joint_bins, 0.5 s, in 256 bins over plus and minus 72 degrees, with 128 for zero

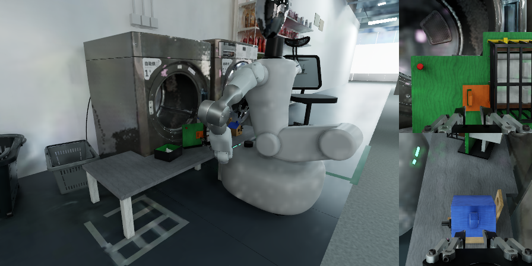R joints 55 14 -113 88 45 12 -65, 390 -323 379, -1 60 -80, 100 3 1, 29. L joints 77 -26 28 -106 -20 -47 -39, 345 190 322, 92 -40 -2, -40 -92 1, 23. Camera -569 1156 758, 67 -68 -29, -71 -70 1

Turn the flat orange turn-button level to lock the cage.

128 128 128 128 128 128 128 75 136 118 118 132 133 128 127 58
